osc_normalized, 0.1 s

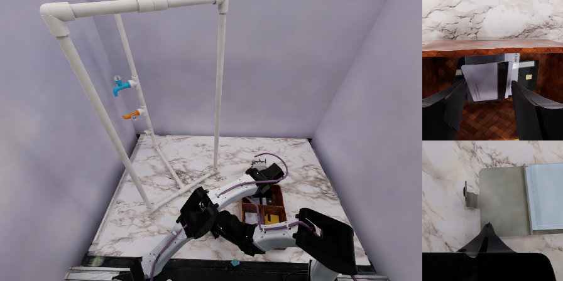R 206 87 35, 52 70 -49, 80 -60 0, 0. L 338 -150 58, 51 -17 -85, -7 -99 16, 53. Camera -85 68 834, 71 0 -71, 2 -100 1

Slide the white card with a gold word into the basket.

[0.000, 0.000, 0.000, 0.000, 0.000, 0.000, 1.00, 0.001, -0.006, -0.009, 0.000, 0.000, 0.000, -0.13]
